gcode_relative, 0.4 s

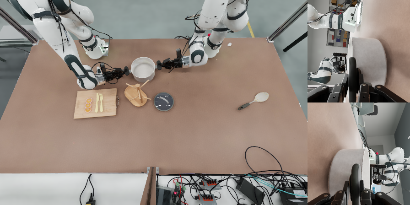R 247 -218 92, -43 88 -18, -5 18 98, 22. L 201 67 106, -2 -98 -21, -11 21 -97, 23. Camera 828 27 939, -34 -2 -94, 0 100 -2

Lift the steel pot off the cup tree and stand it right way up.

T1 G91 G1 X0.0 Y0.1 Z-11.9 A0.2 B-0.2 C-0.1 S0.0
T2 G91 G1 X0.0 Y-0.1 Z-12.3 A-0.2 B-0.2 C-0.1 S0.0
